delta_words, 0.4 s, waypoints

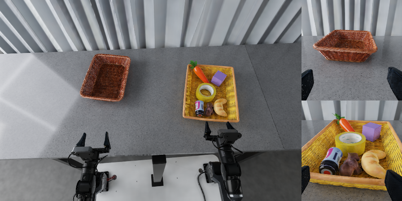R 304 833 318, -2 23 97, 100 6 1, 98. L -281 832 266, -1 6 100, 100 -2 1, 100. Camera 955, -2 88 48, 100 2 0

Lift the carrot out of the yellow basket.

R left 1 up 91 away 126 tipnear 24 ccw 10 tipright 14 close 14
